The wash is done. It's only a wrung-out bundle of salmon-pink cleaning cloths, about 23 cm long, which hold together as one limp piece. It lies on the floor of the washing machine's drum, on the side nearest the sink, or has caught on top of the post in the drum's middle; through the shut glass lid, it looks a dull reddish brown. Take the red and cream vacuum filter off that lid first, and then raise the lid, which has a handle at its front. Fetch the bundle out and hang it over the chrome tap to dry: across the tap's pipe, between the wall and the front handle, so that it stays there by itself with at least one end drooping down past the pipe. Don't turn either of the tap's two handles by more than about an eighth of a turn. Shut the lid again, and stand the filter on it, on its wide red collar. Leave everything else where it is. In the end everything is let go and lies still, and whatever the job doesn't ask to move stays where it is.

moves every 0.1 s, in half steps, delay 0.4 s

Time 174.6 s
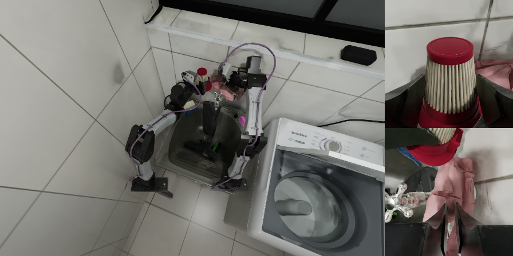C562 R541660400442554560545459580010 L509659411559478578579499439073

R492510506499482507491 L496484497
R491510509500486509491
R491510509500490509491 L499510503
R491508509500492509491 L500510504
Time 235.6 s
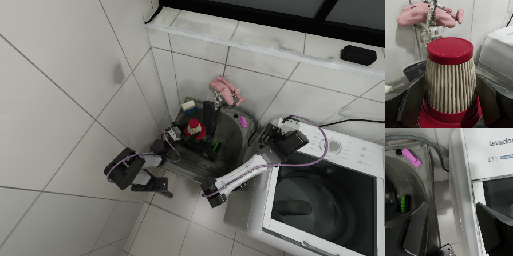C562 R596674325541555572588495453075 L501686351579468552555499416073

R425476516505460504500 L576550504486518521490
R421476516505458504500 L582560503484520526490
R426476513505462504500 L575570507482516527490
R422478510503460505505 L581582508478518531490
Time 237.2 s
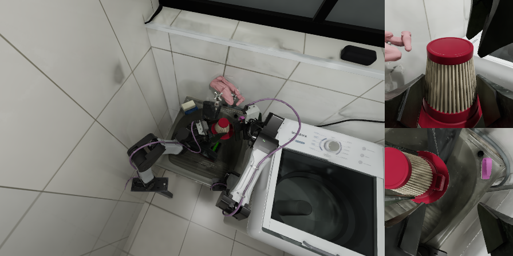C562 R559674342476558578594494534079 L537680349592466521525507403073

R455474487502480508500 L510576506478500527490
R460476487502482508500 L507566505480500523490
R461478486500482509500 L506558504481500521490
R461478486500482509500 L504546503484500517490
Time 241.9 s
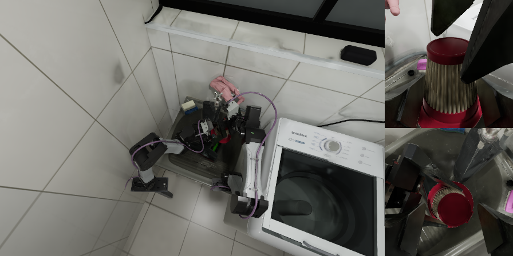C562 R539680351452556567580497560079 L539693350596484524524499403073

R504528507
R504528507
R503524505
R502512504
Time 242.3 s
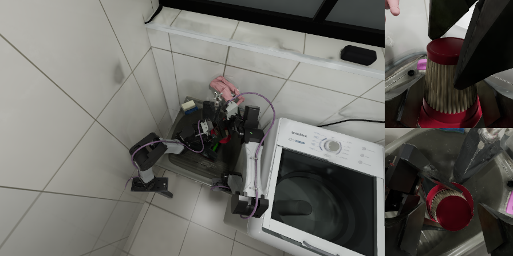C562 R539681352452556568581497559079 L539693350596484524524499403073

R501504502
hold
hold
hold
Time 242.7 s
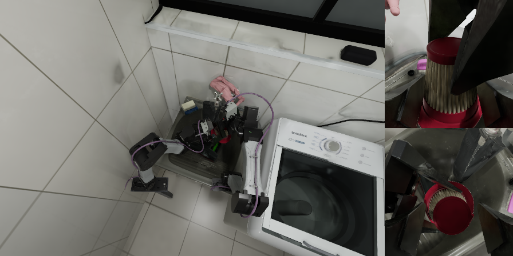C562 R539684353453558567581498559079 L539693350596484524524499403073

hold
R499500498500498500460
R499500498500498500460
R499500498500498500467
R504502500502500499476
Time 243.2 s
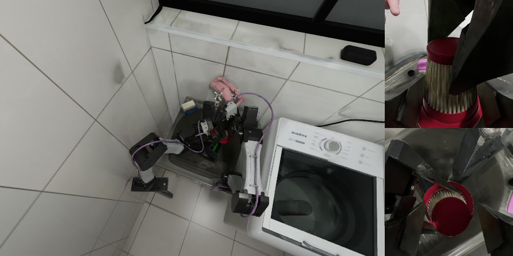C562 R539684353454558567581497559079 L539693350596484524524499403073

R504502500502500499476
R503502501502500499476
hold
hold
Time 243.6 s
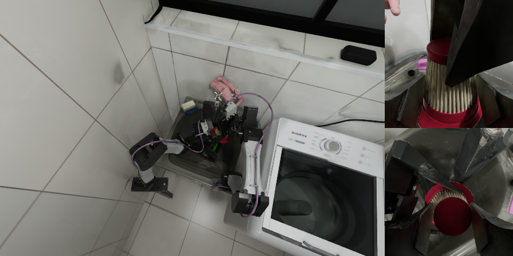C562 R539684353452558566581498559055 L539693350596484524525499403073

hold
hold
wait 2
L500498500502500499515
L500498500502500499515
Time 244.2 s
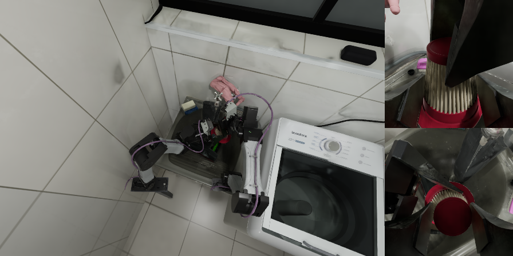C562 R539685353452558566581498559055 L539694350596485525525498403073

L500498500502500499514
R501490502 L500506500
R501488502 L500514500496500505500
R499488503 L500514500496500505500
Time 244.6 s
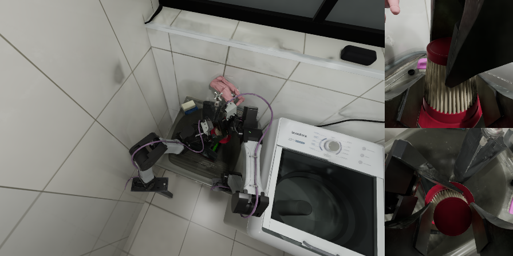C562 R539685353452558566580498559055 L539693350596484524525499403079

R498488501 L500514500496500505500
R498488501 L471520492496500505500
R498490501 L444524486496500505500
R498490501 L415524483490500503500
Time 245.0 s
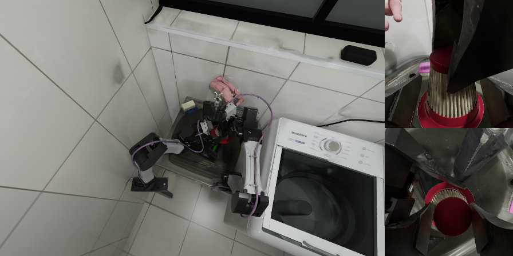C562 R539686352453558566580498560055 L539691350595482524525500403087

R498490501 L400506488489498497500
R498490501 L406488492489500492500
R521486498500514500490 L417476504478500489500
R546486494500528500490 L422474515466498486500
R571484491498542501490 L430472526456496484500
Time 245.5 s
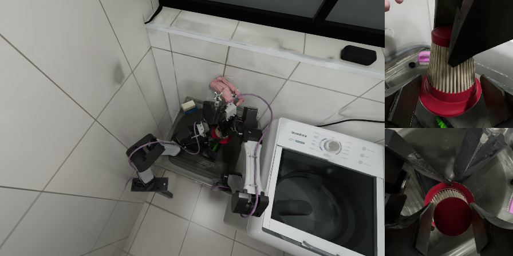C562 R539686352453558566580498560055 L531696349595486527526496404087

R584484484496550502490 L436482528446496487500
R588484482496552502490 L443494529439498491500
R588486482495554503490 L447496533436498490500
R587488481493554504490 L453490540437498487500
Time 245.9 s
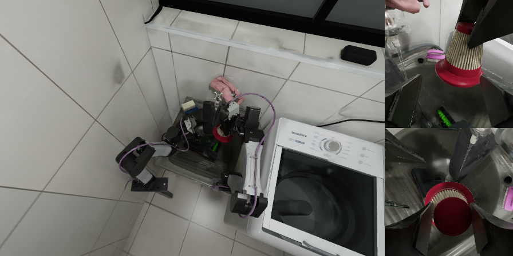C562 R543683353458557571585496553055 L518691353593482533530486406087

R587488481493554504490 L456486542437498487500
R590490479495554503490 L461486542436500485500
R589492477495554503490 L464486543438502484500
R561498483495538503490 L477494525453504491500
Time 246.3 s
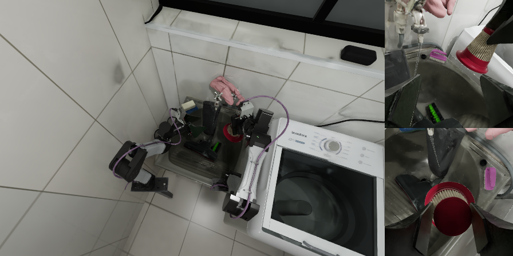C562 R558679351479556580596495529055 L509687359589483542533461414087

R562496480495538503490 L482500527453504491500
R570496478496542505490 L485504532449506488500
R560500481496538505490 L486508530457504490500
R566502480494540505490 L489512539453504491496
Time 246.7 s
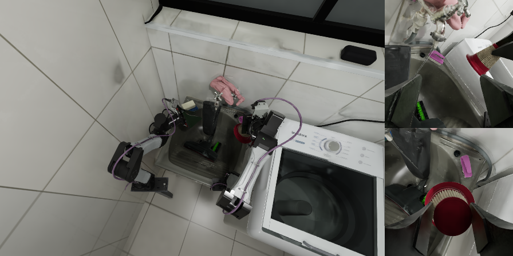C562 R573676348500556583600496502055 L503683367586486549531438428087

R571502477494542505490 L492520542447506489500
R566502480495536503490 L495520539455504491500
R570502474495538503490 L495518543452504489500
R573502472496540502490 L498518544451506487500
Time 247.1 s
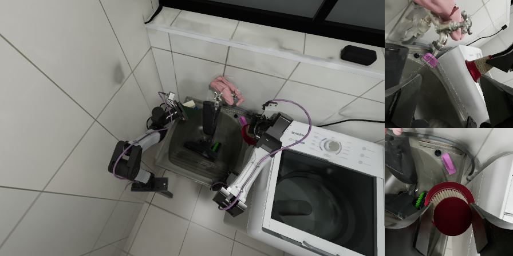C562 R582674344516556581598496483055 L501679372586489551525424441086

R568500474496538502490 L499516541456506489500
R571500473496540502490 L498518544453506488494
R578498469498540501490 L500518545451506487494
R574496469498538501490 L499518543456506489500
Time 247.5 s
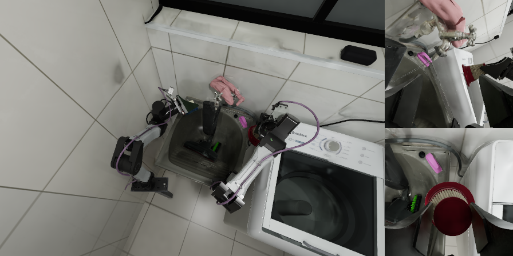C562 R591673340529557577594497467055 L501677378585492551520414453083

R578498465499540498490 L498518544455506487500
R580496464499540498490 L496520545452506486500
R580494464501538497490 L498520544455506487500
R586492461500538496490 L497520542456506489495
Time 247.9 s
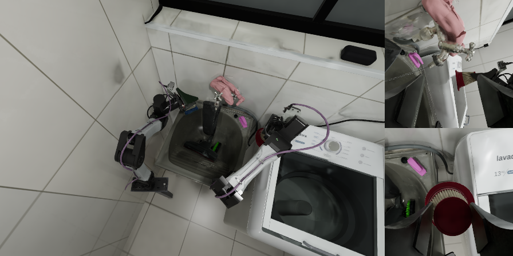C562 R601673335542558569587497450055 L502675385586493551512406468078

R588494457500538496490 L497522538459506490495
R587494456500538496490 L496522536460506491500
R589494450499538494490 L495526525468504494500
R588496448499538494490 L494530514474504498500
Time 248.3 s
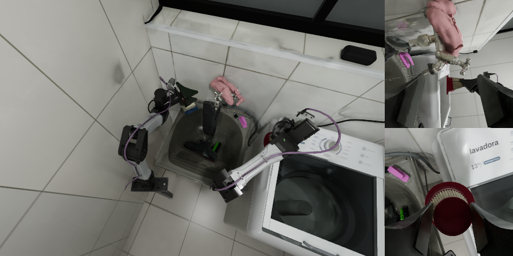C562 R611673328553560560576498435055 L503674391586495551504402483077

R591494445499538494490 L493532508482504500500
R569494460501528493490 L493532508485502501500
R569496458499528494490 L493530508487502502500
R570498453499528494490 L491530509488502504500
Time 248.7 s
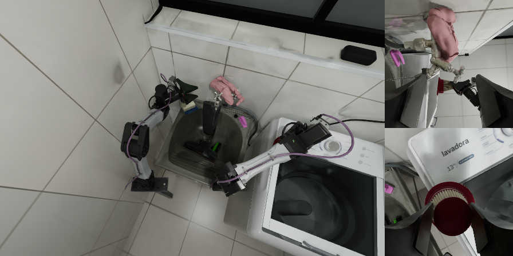C562 R622673320563561549563497423055 L504672395587496550498400495073

R582498440499532494490 L493526508490502503500
R569500454499526494490 L496518505494502501500
R568500452499526494490 L500506500
R571496450499528494490
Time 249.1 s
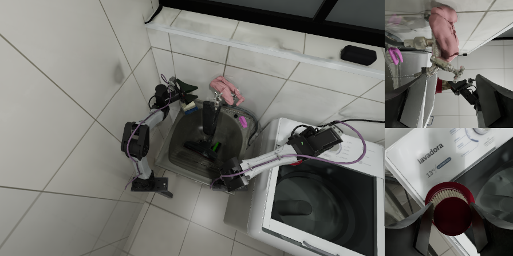C562 R631673312569561539552496415055 L504674395587497549498400499073

R583496438499532494490
R567498450499528494490
R567502450497528495490
R569500447497528495490
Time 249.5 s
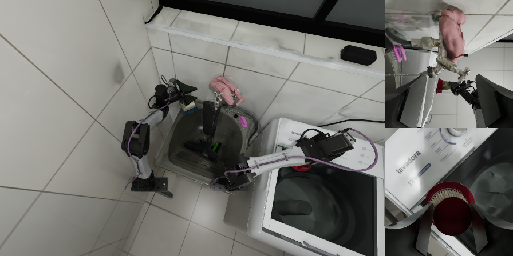C562 R639674305573561530541496409055 L503677396587500549498400503073

R583500433497534495490
R567502446497528495490
R565504447497528495490
R568502443497530495490
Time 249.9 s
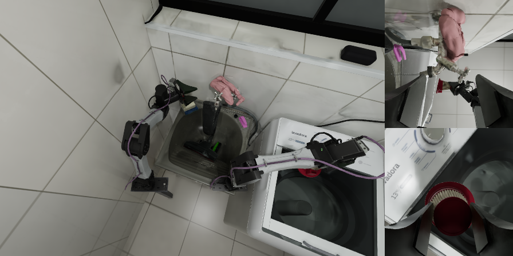C562 R648674297576561521530495405055 L503677395587500549498400503073

R582500431497534495490
R568502443497528495490
R560522447497528495490
R553532450497526495490
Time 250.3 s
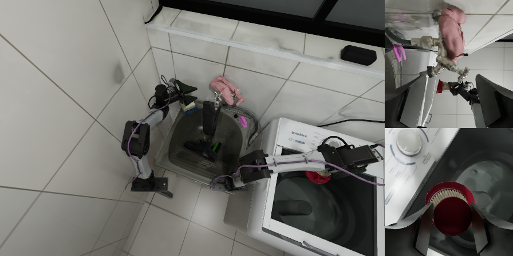C562 R656675289578561511518494402055 L503677395587500549498400503073

R554534452497524495490
R542548463496520497490
R528550477496514497490
R518552486499510498490
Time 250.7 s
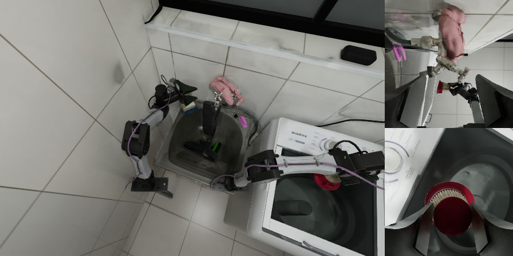C562 R664676281580560502507494400055 L503677395587500549498400503073

R512554489498508501490
R510548488497508499490
R511540490499508498490
R508538489497508499490
